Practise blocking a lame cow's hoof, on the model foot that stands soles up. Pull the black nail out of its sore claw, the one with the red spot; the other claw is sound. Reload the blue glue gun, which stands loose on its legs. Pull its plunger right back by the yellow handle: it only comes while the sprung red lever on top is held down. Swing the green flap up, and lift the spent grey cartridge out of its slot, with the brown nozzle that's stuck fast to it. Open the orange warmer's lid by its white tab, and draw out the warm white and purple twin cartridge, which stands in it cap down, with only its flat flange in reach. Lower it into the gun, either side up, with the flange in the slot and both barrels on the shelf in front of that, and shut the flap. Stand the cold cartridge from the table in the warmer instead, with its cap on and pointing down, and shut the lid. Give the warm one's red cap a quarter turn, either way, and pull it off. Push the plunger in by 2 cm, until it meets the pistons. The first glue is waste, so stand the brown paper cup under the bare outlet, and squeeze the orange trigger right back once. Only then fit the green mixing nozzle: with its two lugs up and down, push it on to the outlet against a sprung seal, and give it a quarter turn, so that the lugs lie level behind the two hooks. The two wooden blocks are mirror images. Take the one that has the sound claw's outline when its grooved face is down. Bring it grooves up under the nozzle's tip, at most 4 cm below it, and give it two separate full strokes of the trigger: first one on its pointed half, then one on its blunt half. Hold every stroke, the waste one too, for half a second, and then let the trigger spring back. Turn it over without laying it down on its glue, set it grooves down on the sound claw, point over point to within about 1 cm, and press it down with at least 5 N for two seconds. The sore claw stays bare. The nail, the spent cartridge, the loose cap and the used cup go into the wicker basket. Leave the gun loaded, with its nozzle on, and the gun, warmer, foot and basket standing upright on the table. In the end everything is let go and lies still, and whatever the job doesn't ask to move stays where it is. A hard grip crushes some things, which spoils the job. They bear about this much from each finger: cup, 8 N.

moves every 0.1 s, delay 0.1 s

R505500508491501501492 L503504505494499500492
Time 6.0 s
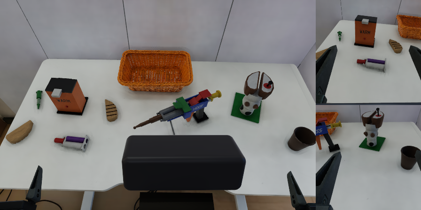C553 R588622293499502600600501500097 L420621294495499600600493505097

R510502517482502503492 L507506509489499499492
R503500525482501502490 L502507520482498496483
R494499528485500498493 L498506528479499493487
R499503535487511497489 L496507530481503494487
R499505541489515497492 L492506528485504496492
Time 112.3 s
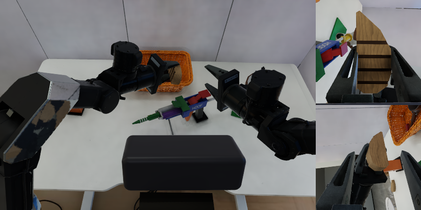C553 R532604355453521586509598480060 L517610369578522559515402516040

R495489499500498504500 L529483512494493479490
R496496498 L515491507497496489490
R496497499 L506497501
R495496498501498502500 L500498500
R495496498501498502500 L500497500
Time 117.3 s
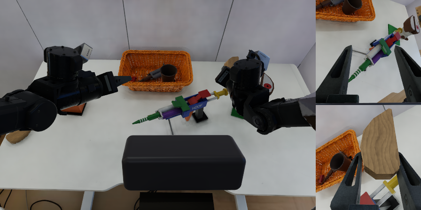C553 R559622374513535593591532475041 L471609350555548568581451469057

R532517505494508474490 L451502487511504527500
R526515504494507478490 L451503487510504528500
R514508502496504489490 L459502489508503523500
R504503501 L467502490506502518500
L481501494503501510500
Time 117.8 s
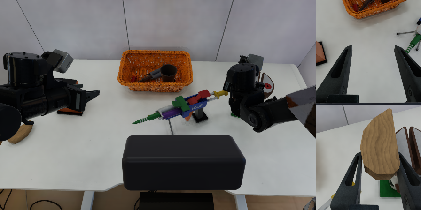C553 R569628375532536588594500465041 L451611344538557573590497456057

R501498501 L493500498
R501498501
R501498501
hold
hold
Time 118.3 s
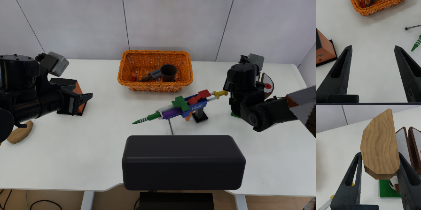C553 R570628375533536588594501465041 L449610343537557573590499456057

hold
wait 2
R509504501
R518508503
R528514503
R531518503499501500490
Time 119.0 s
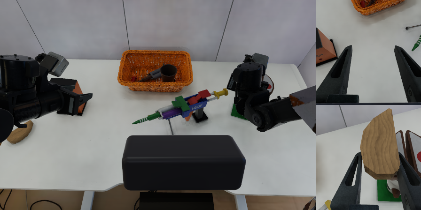C553 R575628377531534588594502466041 L449611343536558573590500456057

R522521501
R512520500
R502517500
R500513499
R499510499
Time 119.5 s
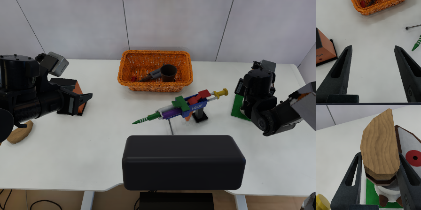C553 R581636378533535588593502465041 L449611343536558573590500456057

R499508498498500500490
R499505499
R500504499
R500504499
R500504499
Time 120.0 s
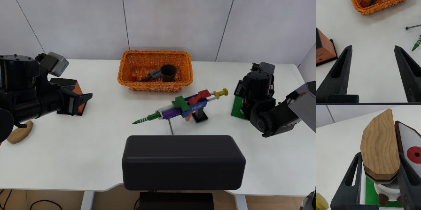C553 R581637378533536587593502464041 L449611343536558573590500456057

R499504498
R499504498
R500503499
R500503499
R500503499
R500502499
R500502499
R500502500
R500502500
R500502500
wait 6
R500500500
R500498500
R500498500500500500514
R500498500501500500512
R500499500501500500509
R501497500
R501497499
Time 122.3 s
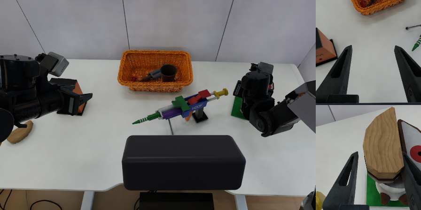C553 R580637378532537587594502465052 L449611343536558573590500456057

R502497499
R502491499
R501484500
R501477501
R501472502
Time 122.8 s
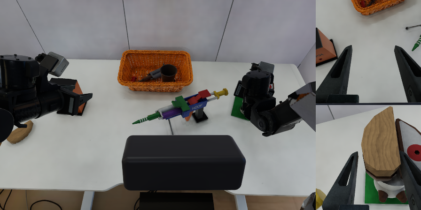C553 R581636377533539586594500465052 L449611343536558573590500456057

R501475507504500501500
R502483511503500501500
R502492510502500501479
R502495509502500501479
R500497506502499500475
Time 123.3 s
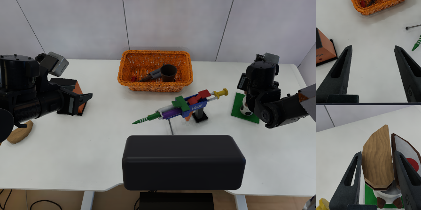C553 R582631379533538586593501464033 L449611343536558573590500456057

R499497505502499500485
R499498503503500501493
R499500503
R498502502501499500500
R499504500
